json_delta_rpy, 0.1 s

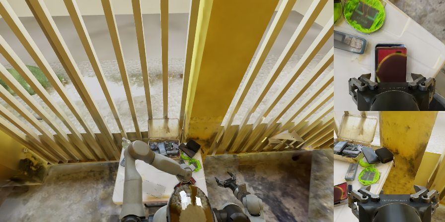R 296 -337 163, 78 21 -59, 26 -97 0, 102. L 293 -92 36, 3 -13 -99, -84 -55 4, 98. Camera -52 56 1333, 65 -4 -76, -9 -100 -3

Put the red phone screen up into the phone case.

{"left": {"position": {"x": 0.4, "y": -0.2, "z": -2.8}}}
